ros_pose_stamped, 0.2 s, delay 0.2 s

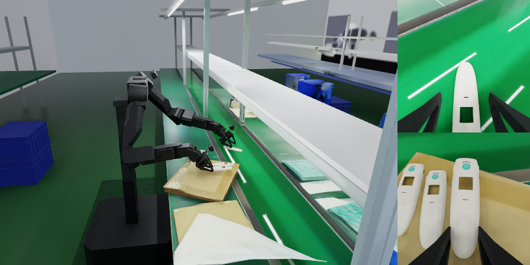R 400 -426 78, 73 -10 -68, -14 -99 0, 34. L 635 11 33, 62 -48 -62, -61 -79 0, 63. Camera 139 -1820 810, 13 93 -34, 99 -13 0
right_pose: {position: {x: 0.4001, y: -0.4265, z: 0.0780}, orientation: {x: 0.914, y: -0.063, z: 0.401, w: 0.027}}
right_gripper: {position: 0.0339}
left_pose: {position: {x: 0.6351, y: 0.0113, z: 0.0329}, orientation: {x: 0.853, y: -0.291, z: 0.410, w: 0.142}}
left_gripper: {position: 0.0633}

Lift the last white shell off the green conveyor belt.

right_pose: {position: {x: 0.3866, y: -0.4228, z: 0.0643}, orientation: {x: 0.936, y: -0.058, z: 0.346, w: 0.022}}
right_gripper: {position: 0.0277}
left_pose: {position: {x: 0.6281, y: 0.0146, z: 0.0200}, orientation: {x: 0.872, y: -0.297, z: 0.367, w: 0.131}}
left_gripper: {position: 0.0636}
